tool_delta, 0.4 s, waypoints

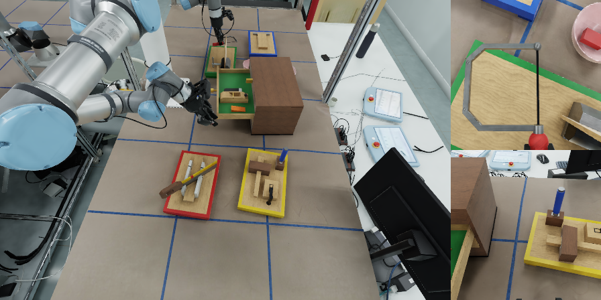R -36 730 662, 62 79 1, 1 0 -100, 37. L -23 841 1446, 14 99 -1, 33 -5 -94, 20. Camera 1006, 1 82 57, 100 -1 0

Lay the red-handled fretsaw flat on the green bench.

R500500500500500500499 L482463578502498502480
